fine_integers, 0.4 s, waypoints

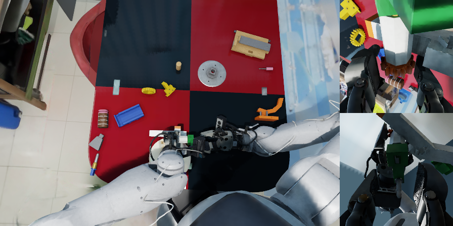R 242 -178 158, 66 75 1, -56 50 -66, 46. L 323 -88 153, 39 -32 -87, -65 57 -50, 42. Camera 253 -33 994, 17 -14 -97, -64 -77 0
24154,-17830,15768,-11062,11039,1073,4650,32346,-8785,15337,-11671,25797,-6818,4176

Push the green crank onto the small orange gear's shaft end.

28456,-30650,23217,-11089,11078,1053,4662,32354,-8778,15338,-11671,25793,-6815,59
